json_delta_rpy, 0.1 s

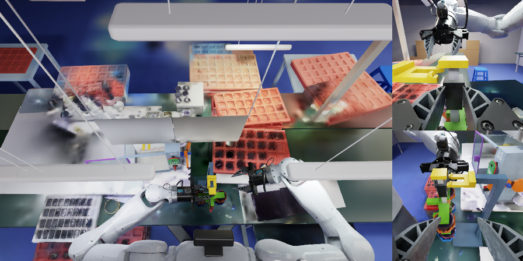R 305 -122 341, -3 82 -57, 100 3 0, 50. L 262 -24 305, 8 -100 -5, -100 -8 0, 20. Camera 30 56 1284, 49 0 -87, 1 -100 1

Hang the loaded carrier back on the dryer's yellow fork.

{"left": {"position": {"x": -2.9, "y": 2.0, "z": 0.0}, "grip": 0.00}}
